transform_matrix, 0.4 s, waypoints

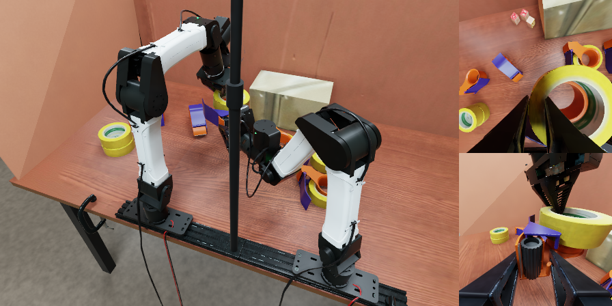R 277 138 195, 55 83 -3, 83 -55 2, 40. L 378 203 254, 39 2 -92, -16 -98 -9, 22. Camera -396 -123 733, 70 26 -67, 35 -94 0
right matrix: 0.001 0.834 0.552 0.277 0.032 -0.552 0.833 0.138 0.999 0.016 -0.027 0.195; gripper: 0.040
left matrix: 0.906 -0.160 0.393 0.378 -0.184 -0.983 0.022 0.203 0.382 -0.092 -0.919 0.254; gripper: 0.022

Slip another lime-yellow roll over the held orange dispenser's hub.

right matrix: -0.003 0.830 0.558 0.278 0.033 -0.558 0.829 0.138 0.999 0.021 -0.026 0.195; gripper: 0.000
left matrix: 0.912 -0.165 0.375 0.375 -0.180 -0.984 0.005 0.203 0.368 -0.072 -0.927 0.244; gripper: 0.000
